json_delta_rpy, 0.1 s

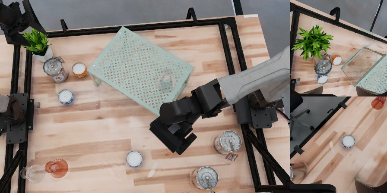R -122 -115 160, -37 41 -83, 75 66 -1, 74. L 221 329 240, 17 -38 -91, 30 -86 41, 74. Camera -267 -17 993, 32 -2 -95, -5 -100 0

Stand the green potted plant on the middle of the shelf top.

{"right": {"position": {"x": 0.6, "y": -16.1, "z": 11.6}, "rotation": {"roll": 0.7, "pitch": 0.1, "yaw": -5.5}}, "left": {"position": {"x": 8.6, "y": 18.6, "z": -5.4}, "rotation": {"roll": -0.5, "pitch": 3.1, "yaw": 6.8}}}
